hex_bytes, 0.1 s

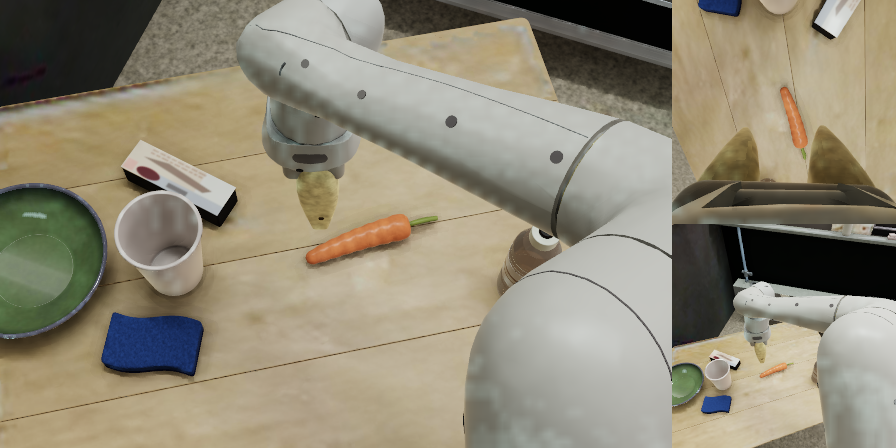R -24 877 450, 1 100 -1, -3 1 100, 67. Camera 1071, 0 91 42, 100 0 0

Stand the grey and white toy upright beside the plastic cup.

6AB7C37DA8007FC7C68C4
